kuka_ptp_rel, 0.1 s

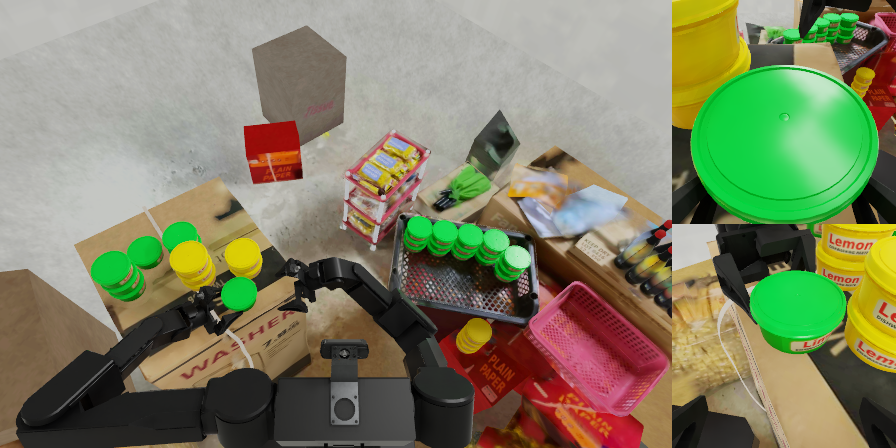R joints -42 2 46 -96 -61 34 66, 332 166 47, -13 88 -45, 99 15 -1, 99. L joints 62 -94 -91 115 64 -27 5, 311 306 16, 54 -73 -42, -81 -59 -1, 81. Camera -130 30 1124, 54 -2 -84, 0 -100 2

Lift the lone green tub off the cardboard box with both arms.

R: PTP_REL {A1 0.09, A2 -1.37, A3 0.85, A4 1.99, A5 1.59, A6 1.00, A7 -1.55}
L: PTP_REL {A1 0.13, A2 0.36, A3 0.41, A4 -0.47, A5 -0.76, A6 -1.85, A7 -0.03}
L: GRIP(71.6)
